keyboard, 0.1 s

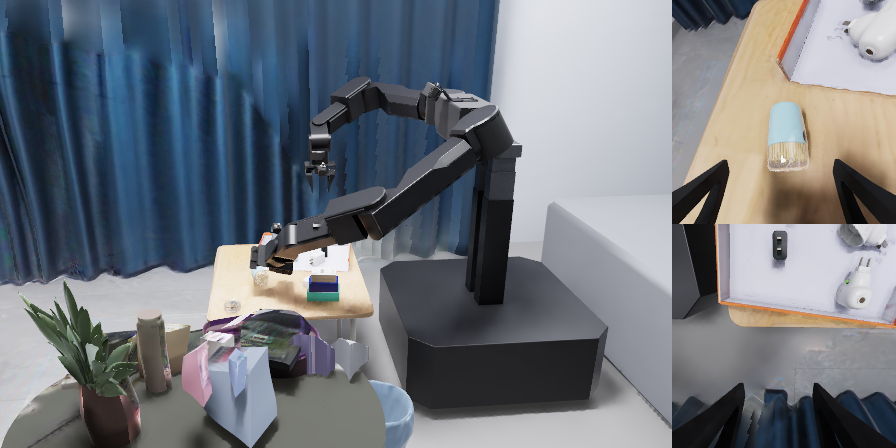R -54 620 2053, 1 100 0, -99 1 -11, 52. L -214 761 1708, -43 63 64, 90 31 30, 81. Camera 824, 0 34 94, 100 0 0

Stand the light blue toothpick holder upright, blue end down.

R> z2 L> f1 w1 x1
